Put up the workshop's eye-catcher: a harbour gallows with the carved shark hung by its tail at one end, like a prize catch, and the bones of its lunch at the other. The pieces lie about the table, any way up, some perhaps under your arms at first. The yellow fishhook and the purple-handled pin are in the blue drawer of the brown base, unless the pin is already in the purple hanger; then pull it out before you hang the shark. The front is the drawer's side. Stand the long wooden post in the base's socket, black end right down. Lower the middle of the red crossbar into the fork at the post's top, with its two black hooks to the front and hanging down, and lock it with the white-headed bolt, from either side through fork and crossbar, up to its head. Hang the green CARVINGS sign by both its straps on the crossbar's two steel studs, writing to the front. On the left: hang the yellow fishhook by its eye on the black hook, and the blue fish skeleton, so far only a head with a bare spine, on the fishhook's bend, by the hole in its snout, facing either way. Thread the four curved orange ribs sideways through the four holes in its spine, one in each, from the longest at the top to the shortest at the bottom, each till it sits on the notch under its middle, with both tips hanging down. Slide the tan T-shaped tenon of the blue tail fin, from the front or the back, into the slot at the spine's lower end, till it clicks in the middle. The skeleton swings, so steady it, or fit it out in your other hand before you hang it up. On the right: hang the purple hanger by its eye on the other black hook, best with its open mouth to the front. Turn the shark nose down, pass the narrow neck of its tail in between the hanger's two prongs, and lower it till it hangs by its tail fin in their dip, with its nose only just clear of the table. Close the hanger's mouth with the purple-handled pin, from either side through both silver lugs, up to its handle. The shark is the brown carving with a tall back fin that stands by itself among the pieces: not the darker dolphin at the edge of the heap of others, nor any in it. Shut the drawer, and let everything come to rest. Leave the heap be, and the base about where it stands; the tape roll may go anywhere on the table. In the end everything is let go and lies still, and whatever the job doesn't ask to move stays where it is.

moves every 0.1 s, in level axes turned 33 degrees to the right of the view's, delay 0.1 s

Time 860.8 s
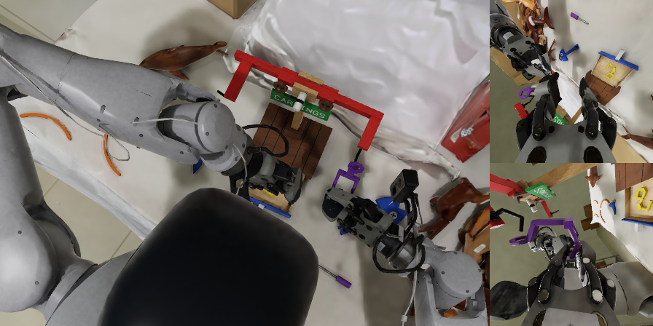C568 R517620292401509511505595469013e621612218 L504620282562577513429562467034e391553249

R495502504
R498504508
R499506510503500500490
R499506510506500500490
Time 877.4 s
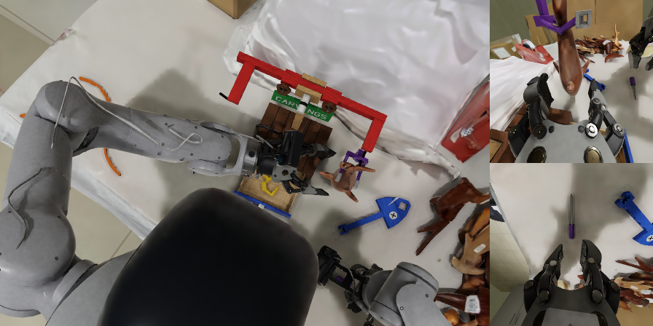C568 R555665268482598501501499600033e630592224 L518652308593504537536505407070e406601250

R493524499
R495517499
R497511499
R498505499500501500468
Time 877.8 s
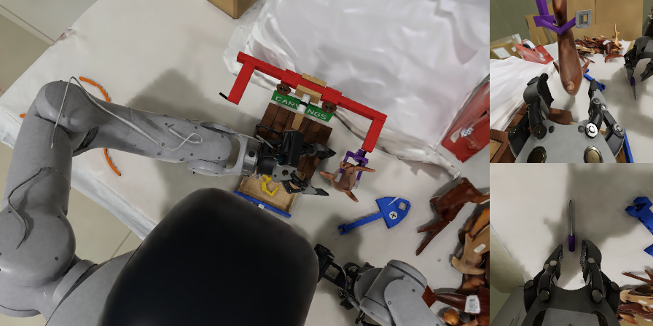C568 R553673268482598501501500600033e628597225 L518652308593504537536505407070e406601250

R499502499500501500468
R499501500500500500480
R500500500500499500490
R500500500500499500490
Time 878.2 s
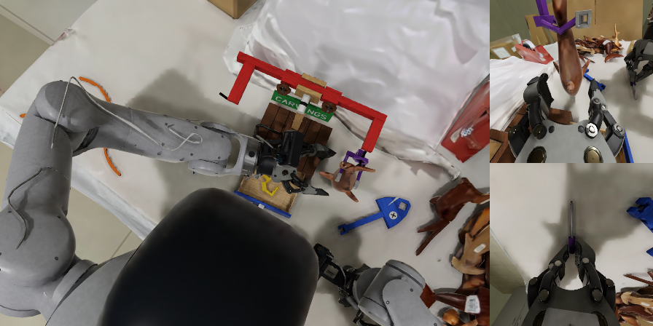C568 R552674268482598501502500600011e628597225 L518652308593504537536505407070e406601250

R500500500500500500490
hold
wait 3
R500488502 L487494492492496493460
R500476504501500500490 L473487484484493487460
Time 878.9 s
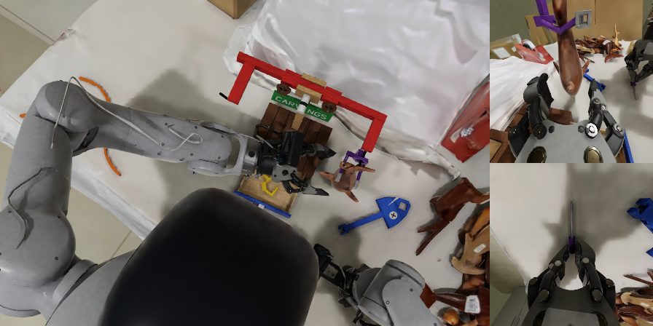C568 R552674268482598500502500600011e628597225 L517651308593503538537502407064e405601249

R498463522509497502490 L465483478477492482471
R498457536514495503490 L463478478474490478490
R498454546517494504490 L472479480472489477500
R497453551519493505490 L482480482471489476500
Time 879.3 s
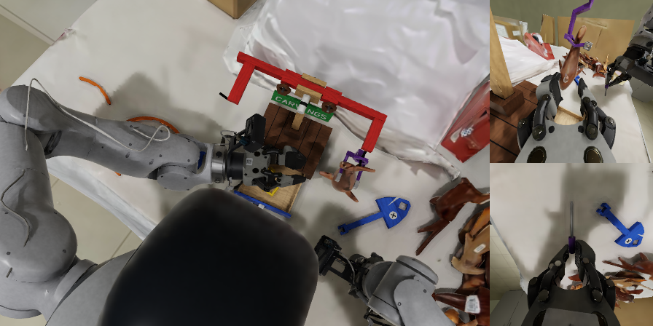C568 R551660277479597511497488599011e629593226 L503644300586493550544461419029e394600239

R497453551519494504490 L496479487470489475500e491509475
R498454549518494504490 L504481491470489475500e497513479
R498461543516495504490 L514481494471489475500
R499467537513496503490 L521482497471489475500
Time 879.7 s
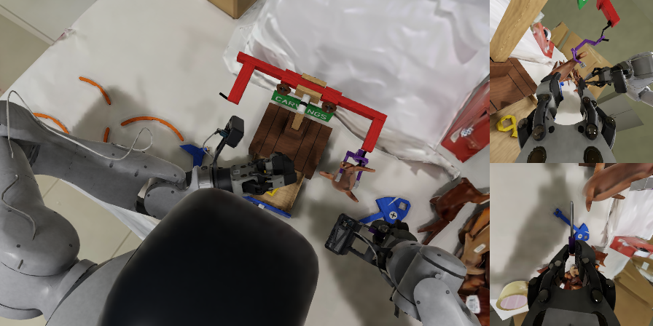C568 R550642296470590532489463592011e630590228 L502637296573491568533418454029e391603230

R499473529511497502490 L527483499475491478500
R499476526510497503491 L527486501479492481500
R499487513505498502490 L523489502483493485500
R501495505 L520491501486495488500e520521496
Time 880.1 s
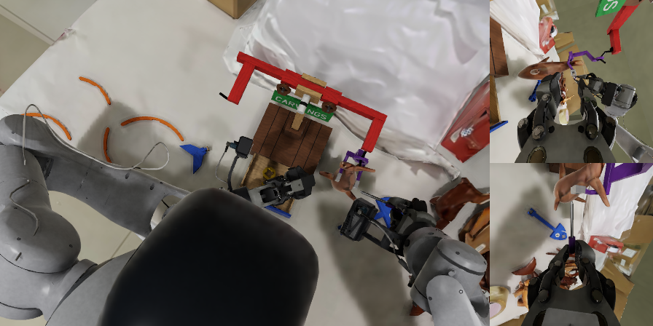C568 R549632307465583543487450585011e630589229 L511631296561498579510401490029e397611230

L511494501493497493500e511513495
L504497501498499497500
hold
hold
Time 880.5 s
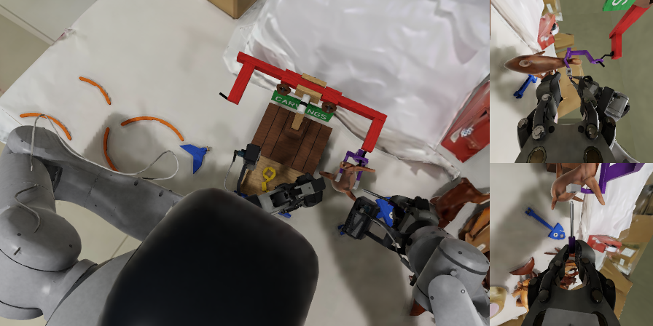C568 R549631308465583544487449585011e630589229 L515630296558500582502400499029e402615229

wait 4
L505501507
L511502515500501499500
L512501518
L511500518
L508500512
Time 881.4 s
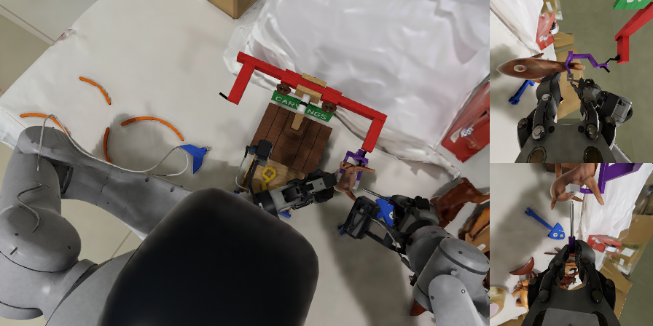C568 R549631308465583544487449585011e630589229 L519630302559500581500400500029e405616232

L505499508
L503500504499500500471
L501500502500500500471
L500500500500500501484
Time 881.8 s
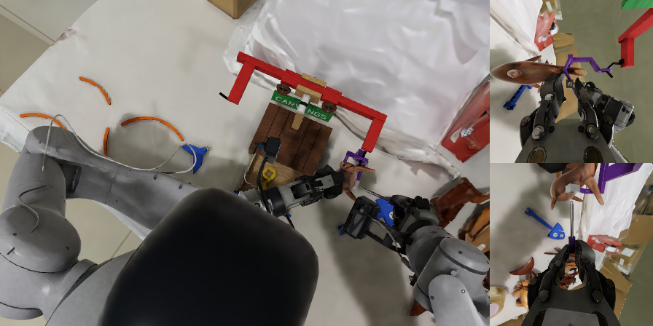C568 R549631308465583544487449585011e630589229 L521630304559500581500400500014e408617234

L500500500500500501488
L500500500500500500488
L500500500500500500488
hold
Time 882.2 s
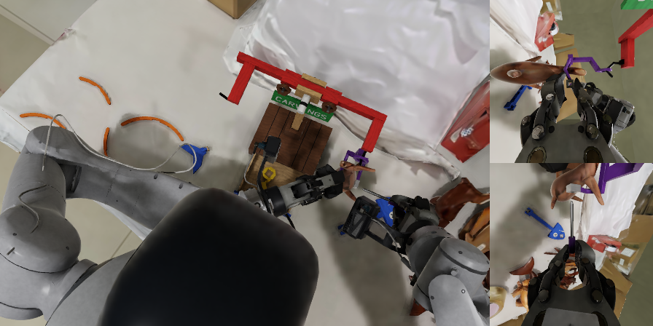C568 R549631308465583544487449585011e630589229 L521630305558500581500400500013e408617234

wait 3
R498500501499499503490
R495501501497498506491
R495502501497499505491
R494502500498500503491
R492501498
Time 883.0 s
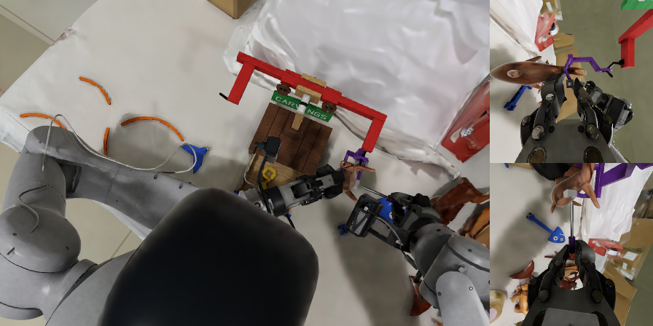C568 R547631309459582541488451586011e630589229 L521630305558500581500400500013e408617234

R492501498
R492501498
R489501497e499497505
R490501496e499496505
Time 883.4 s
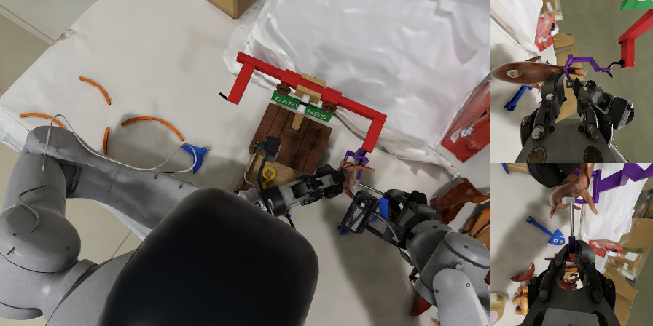C568 R545631309459581541489451586011e629590231 L521630305558500581501400500013e408617234

R492501497
R495501498
R497501498
R499501498
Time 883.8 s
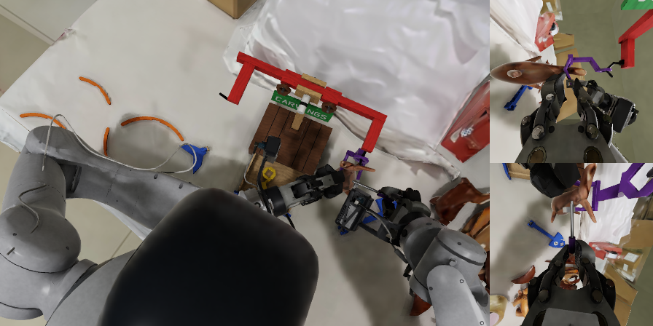C568 R543631309459581541489451586011e628589232 L521630305558500581501400500013e408617234

R499502498
R499501498
R499501498
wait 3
R497501499
R495501499
R492501498
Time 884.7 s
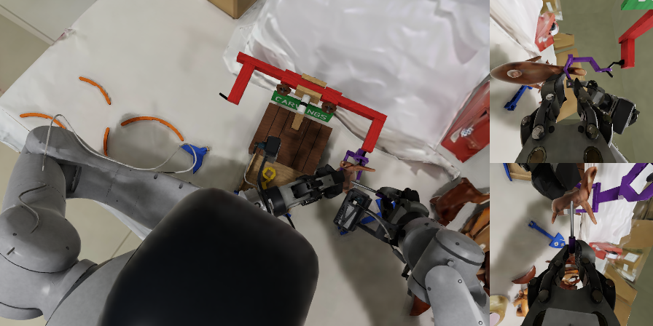C568 R542631308459581541489451586011e628590233 L521630305558500581501400500013e408617234

R490501497
R488501497
R487501497
R487502496
